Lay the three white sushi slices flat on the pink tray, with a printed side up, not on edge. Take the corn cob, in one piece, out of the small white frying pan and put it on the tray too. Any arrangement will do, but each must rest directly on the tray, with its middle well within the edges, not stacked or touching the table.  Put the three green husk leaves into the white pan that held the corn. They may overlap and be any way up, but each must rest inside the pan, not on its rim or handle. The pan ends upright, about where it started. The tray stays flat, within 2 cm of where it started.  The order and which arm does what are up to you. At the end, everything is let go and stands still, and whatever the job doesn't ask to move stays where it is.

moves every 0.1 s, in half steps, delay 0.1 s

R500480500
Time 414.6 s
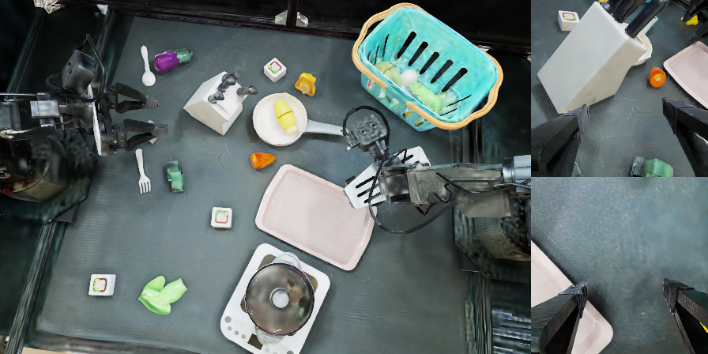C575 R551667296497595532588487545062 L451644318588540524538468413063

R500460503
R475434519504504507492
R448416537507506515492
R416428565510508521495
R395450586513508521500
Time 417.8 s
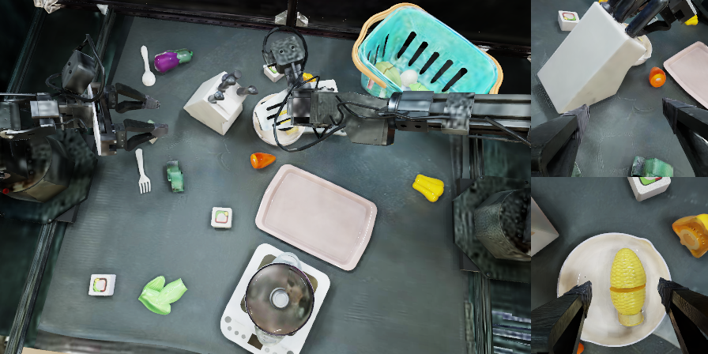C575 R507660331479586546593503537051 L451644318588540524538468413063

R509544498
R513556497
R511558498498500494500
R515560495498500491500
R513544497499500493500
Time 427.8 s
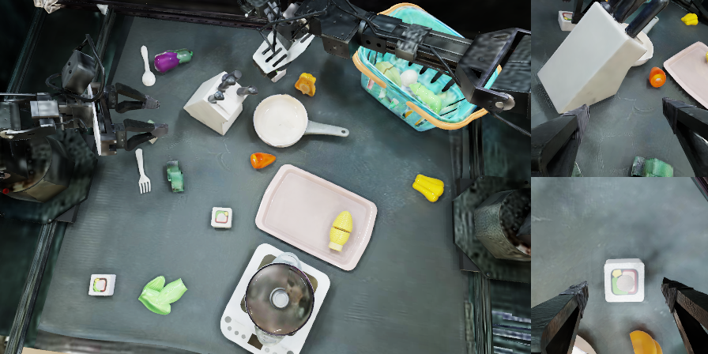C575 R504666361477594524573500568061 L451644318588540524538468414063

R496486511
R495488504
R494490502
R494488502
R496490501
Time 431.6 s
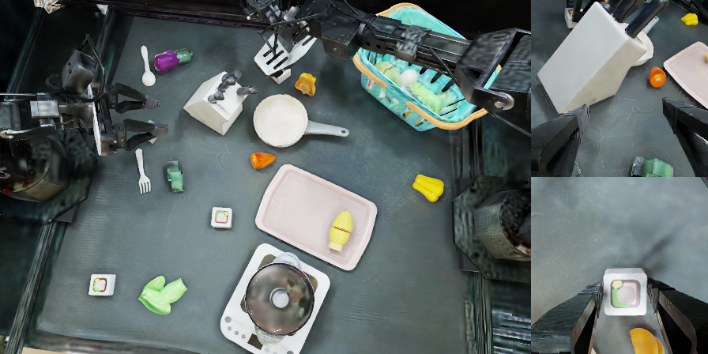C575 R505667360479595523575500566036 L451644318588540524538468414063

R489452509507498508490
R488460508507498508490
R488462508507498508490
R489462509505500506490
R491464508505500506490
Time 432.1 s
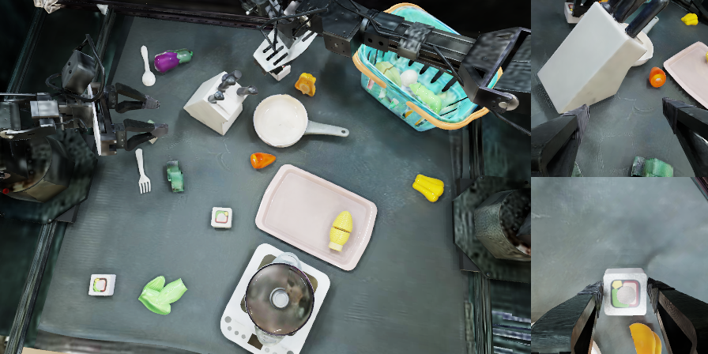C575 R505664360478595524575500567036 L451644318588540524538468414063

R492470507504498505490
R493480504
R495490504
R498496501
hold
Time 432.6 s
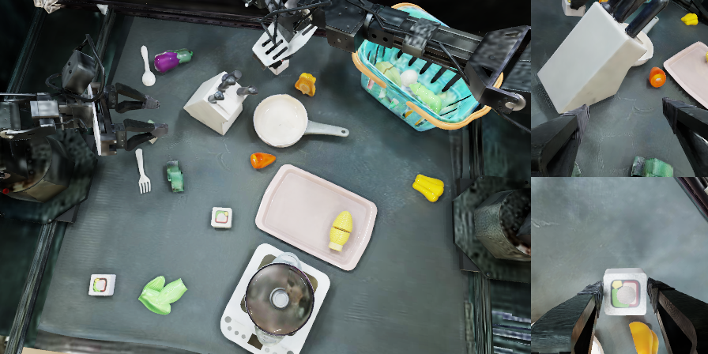C575 R504661361476594525574501567036 L451644318588540524538468413063

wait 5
R499482498
R500460500
R503438473501494502490
R507428447501486502490
R512452397500480500490
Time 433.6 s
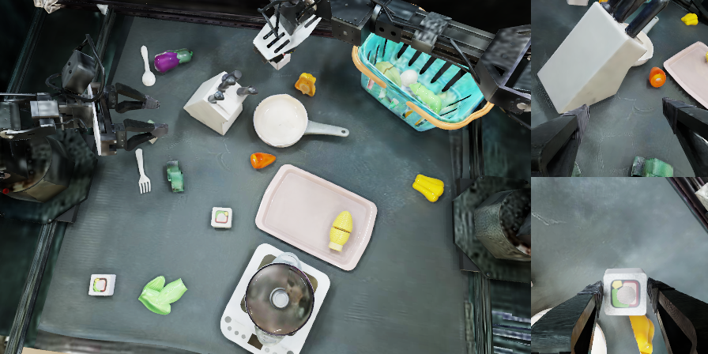C575 R505649356474593526571500571036 L451644318588540524538468413063

R517486364497478497490
R518514347497478497490
R522530346497480497490
R528536349497484497490
R529538353499484496490
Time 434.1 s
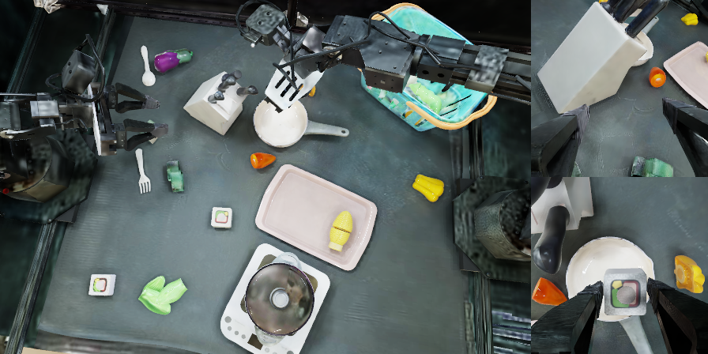C575 R507648324470593521559501581036 L451644318588540524538468413063

R527540355499482496490
R529546353499480496490
R528562367499482496490
R528572383499482496490
R524582421500486494490
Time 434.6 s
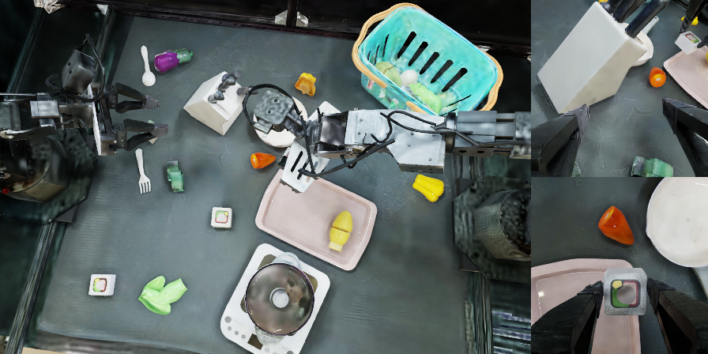C575 R510655296466593516547502588036 L451644318588540524538468413063

R519584455500490494490
R518578484499496493490
R518576493498500491490
R517560498499500490490
R518546500499502490490
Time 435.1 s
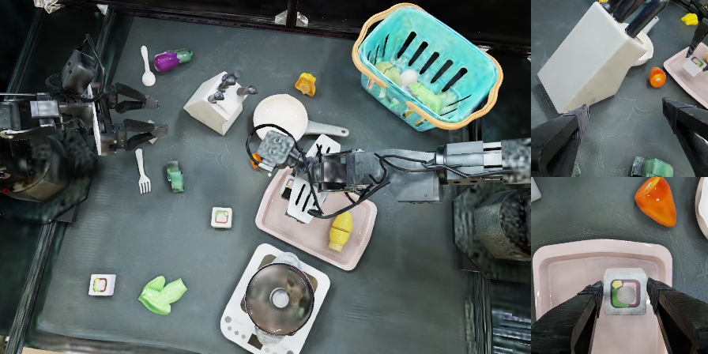C575 R510663291464592515543502590036 L451644318588540524538468413063

R517538498499502490490
R517536496498500491490
R519536497498500491490
R517536498498502491490
R514528498499500493490
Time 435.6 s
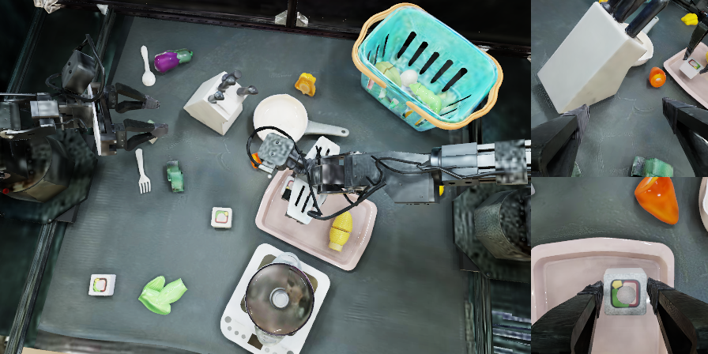C575 R512666290466593514543502590036 L451644318588540524538468413063

R509516498
R504506499
R503504500
hold
hold
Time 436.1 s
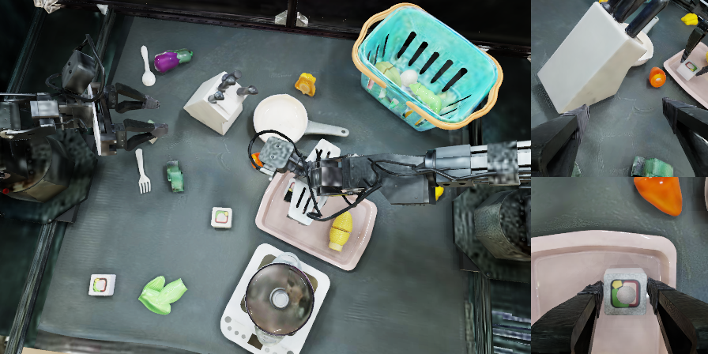C575 R513668290468594514543501590036 L451644318588540524538468414063

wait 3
R501500502500500500520
R498498501500500500521
R497498500500500500514
hold
hold
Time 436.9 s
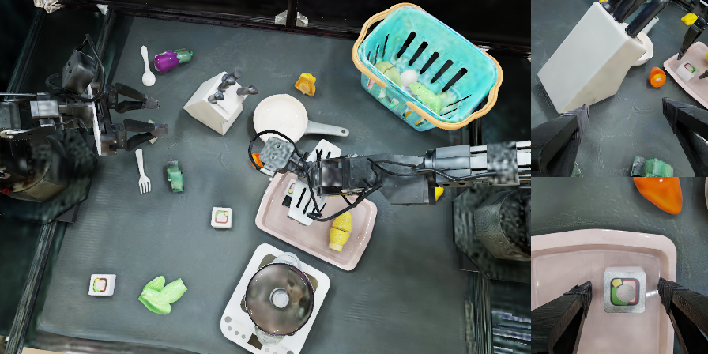C575 R513668290468594514543501590055 L451644318588540524538468414063

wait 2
R499480498 L510506484499508508500
R498458501 L521512469499516517500
R519432491501500504507 L540520439500530534500
R544416480501500504507 L553524420502540546500
R582418463 L564530402506548556500
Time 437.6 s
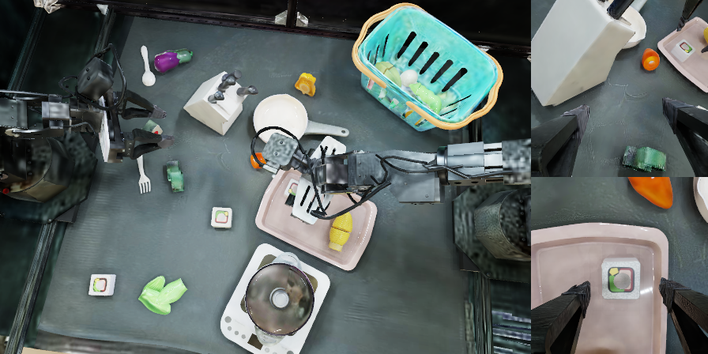C575 R517660289469594515544500590061 L455648310582556511531473409063

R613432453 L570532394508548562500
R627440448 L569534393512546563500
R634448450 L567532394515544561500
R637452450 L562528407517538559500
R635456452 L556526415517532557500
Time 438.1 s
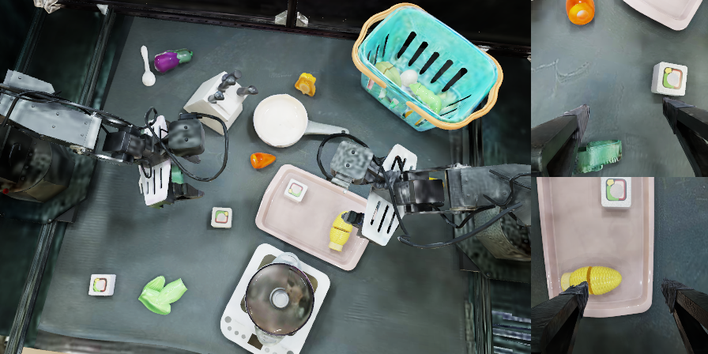C575 R546645277467593514544502590061 L470659287541591495507492401063

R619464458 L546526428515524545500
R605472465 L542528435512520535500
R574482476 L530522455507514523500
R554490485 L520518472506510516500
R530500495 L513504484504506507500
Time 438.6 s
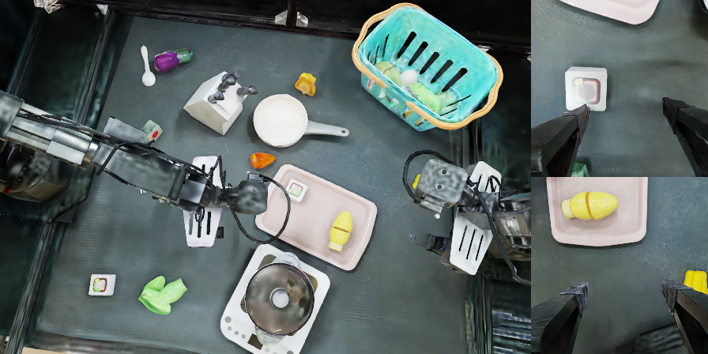C575 R563638270467593513543503590061 L476667277517598499497499400063

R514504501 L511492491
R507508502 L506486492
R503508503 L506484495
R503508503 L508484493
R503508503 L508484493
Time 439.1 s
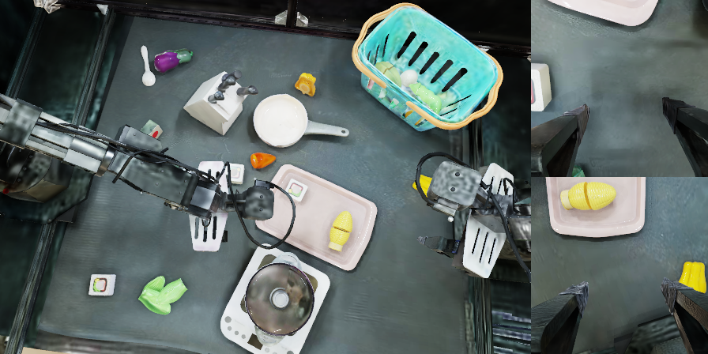C575 R564638270467593513543503590061 L477668276515599499497500400063

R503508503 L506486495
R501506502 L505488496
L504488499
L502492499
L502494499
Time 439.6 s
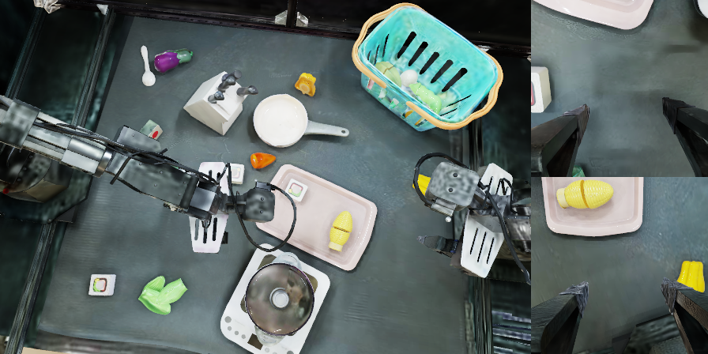C575 R565639270468594514544501590061 L477666276516599499495500400063

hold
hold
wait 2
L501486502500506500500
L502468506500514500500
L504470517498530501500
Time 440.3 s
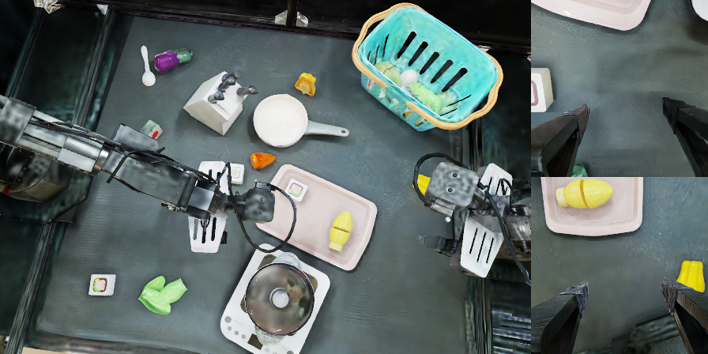C575 R565639270468594514544501590061 L477664276517599499490500400063

L508482528497544500500
L510494539498556501500
L510498539498566501500
L510498539497570500500
L510502542497570503500
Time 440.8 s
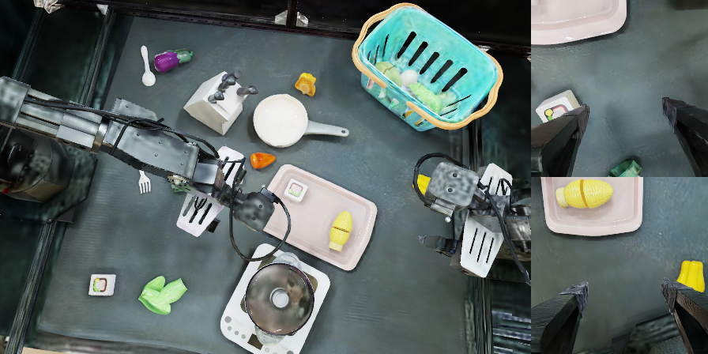C575 R565639270468594514544501590061 L479661282515599491442501419063

L511504543498570501500
L508510546498570504500
L507514542498572504500
L504516539497572505500
L505518536497566505500
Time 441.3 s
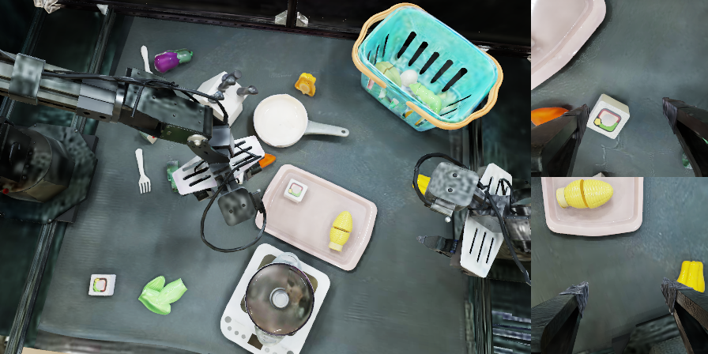C575 R565639270468594514544501590061 L481660291508599485405503469063

L502522533498560507500
L502530527500550506500
L500536521497542505500
L497530515497522505500
L497520508497506505500
